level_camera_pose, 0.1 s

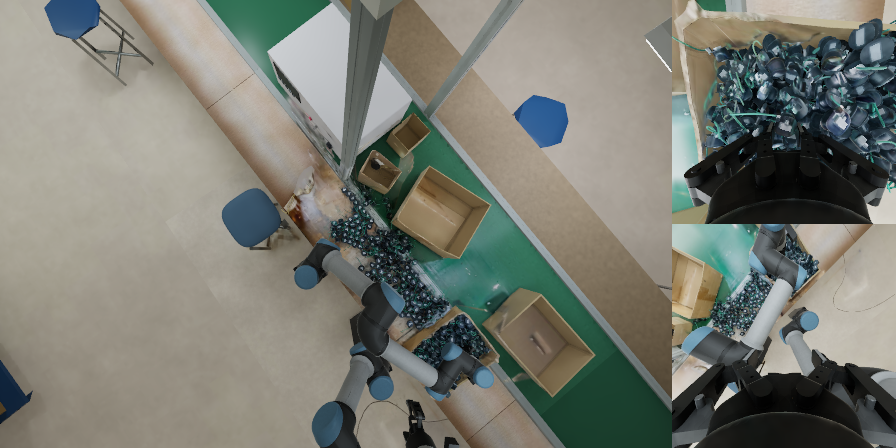R 218 830 -537, 0 100 0, -11 0 -99, 85. L 599 1354 -553, 8 100 -4, -80 4 -60, 32. Camera 1510, 0 100 5, 100 0 0
R554708116500600500489500401085 L650839112508600496420504440032

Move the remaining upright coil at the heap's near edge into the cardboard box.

L650833112508600496420504440046
